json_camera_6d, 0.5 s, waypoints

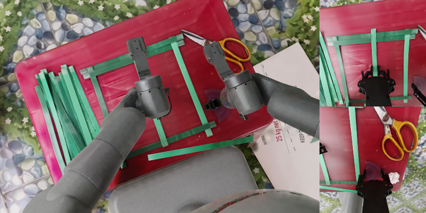R 167 -17 1187, -6 5 100, 91 -41 7, 55. L -34 -37 1192, -8 -7 99, 95 -31 5, 16. Camera 1179, 0 -17 -98
{"right": {"position": [0.167, -0.017, 1.187], "rotation": [-0.411, -0.911, 0.017, 0.910, -0.409, 0.073], "gripper": 0.055}, "left": {"position": [-0.034, -0.037, 1.192], "rotation": [-0.301, -0.949, -0.095, 0.950, -0.307, 0.052], "gripper": 0.016}}

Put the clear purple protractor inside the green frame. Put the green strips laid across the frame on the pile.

{"right": {"position": [0.156, -0.026, 1.148], "rotation": [-0.410, -0.912, 0.016, 0.910, -0.408, 0.070], "gripper": 0.051}, "left": {"position": [-0.045, -0.039, 1.151], "rotation": [-0.300, -0.949, -0.096, 0.951, -0.306, 0.049], "gripper": 0.008}}
